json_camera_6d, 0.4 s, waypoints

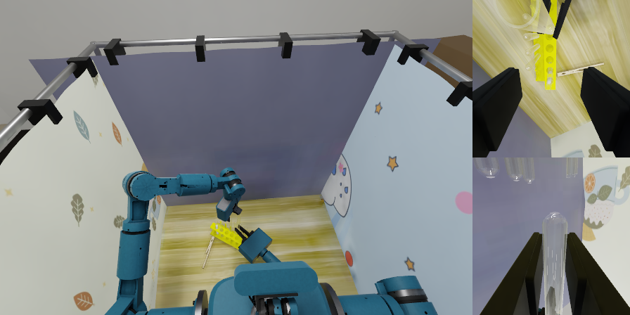R 11 352 1098, -70 -51 50, -71 47 -53, 15. L -28 266 1033, 1 69 73, -48 64 -60, 44. Camera 1258, -2 -68 -73
{"right": {"position": [0.011, 0.352, 1.098], "rotation": [-0.034, 0.722, 0.691, -0.710, 0.469, -0.525], "gripper": 0.015}, "left": {"position": [-0.028, 0.266, 1.033], "rotation": [0.877, 0.342, -0.339, -0.481, 0.643, -0.596], "gripper": 0.044}}

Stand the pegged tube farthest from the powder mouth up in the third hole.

{"right": {"position": [-0.001, 0.349, 1.101], "rotation": [0.020, 0.680, 0.733, -0.712, 0.524, -0.467], "gripper": 0.009}, "left": {"position": [-0.029, 0.265, 1.034], "rotation": [0.875, 0.344, -0.340, -0.483, 0.643, -0.594], "gripper": 0.044}}
